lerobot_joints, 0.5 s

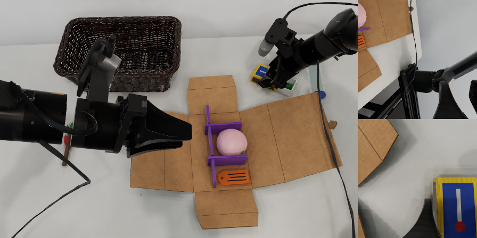R joints 4 130 -85 39 39 -84, 476 -190 26, 27 40 -88, 83 -55 0, 60. L joints -21 70 -43 -73 58 20, 185 28 279, 4 -91 -41, -11 -41 90, 24. Camera 6 11 625, 50 4 -86, -1 -100 -5
{"right_j1.pos": 4.0, "right_j2.pos": 130.0, "right_j3.pos": -84.5, "right_j4.pos": 39.4, "right_j5.pos": 38.7, "right_j6.pos": -83.6, "right_grip.pos": 60, "left_j1.pos": -20.7, "left_j2.pos": 70.4, "left_j3.pos": -43.2, "left_j4.pos": -72.6, "left_j5.pos": 57.9, "left_j6.pos": 19.9, "left_grip.pos": 24}

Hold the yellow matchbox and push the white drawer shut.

{"right_j1.pos": 3.8, "right_j2.pos": 130.2, "right_j3.pos": -84.9, "right_j4.pos": 39.7, "right_j5.pos": 39.2, "right_j6.pos": -84.0, "right_grip.pos": 45, "left_j1.pos": -20.7, "left_j2.pos": 70.4, "left_j3.pos": -43.2, "left_j4.pos": -72.6, "left_j5.pos": 57.9, "left_j6.pos": 19.9, "left_grip.pos": 24}
